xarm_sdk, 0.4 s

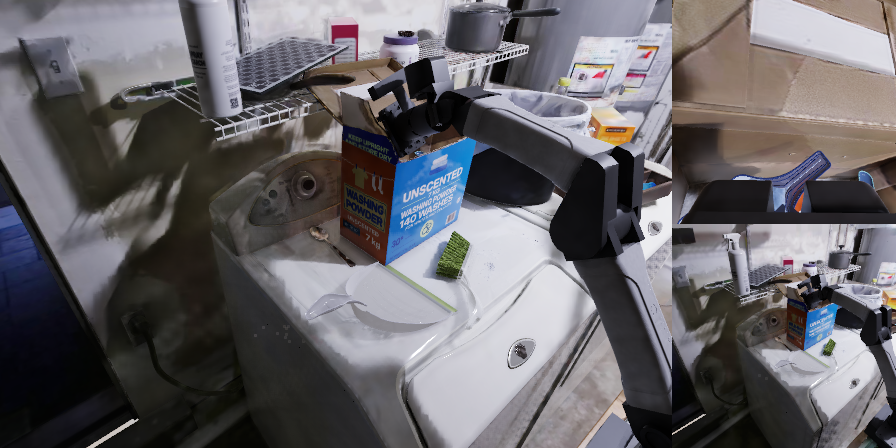R 618 -95 220, 85 -21 -49, -6 -95 31, 1. Camera 86 482 564, 65 -51 -57, -61 -79 1
arm.set_servo_cartesian([617.5, -95.2, 220.3, 148.2, -54.6, 23.5])
arm.set_gripper_position(8)

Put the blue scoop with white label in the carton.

arm.set_servo_cartesian([618.4, -96.0, 198.8, 150.4, -51.4, 21.7])
arm.set_gripper_position(232)
